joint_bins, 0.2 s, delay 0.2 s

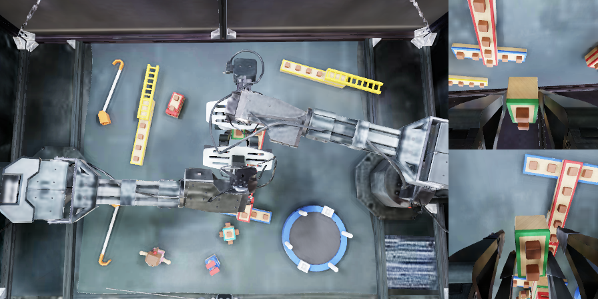R joints -17 16 -9 -7 78 77, 151 -36 150, 13 2 -99, -5 -100 -3, 55. L joints -2 30 -18 38 80 84, 117 -34 147, 61 -3 -79, 7 100 2, 30. Camera 0 -7 853, 11 1 -99, 0 -100 -1

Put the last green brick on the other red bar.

128 128 128 128 127 126 56 128 128 128 128 128 128 0
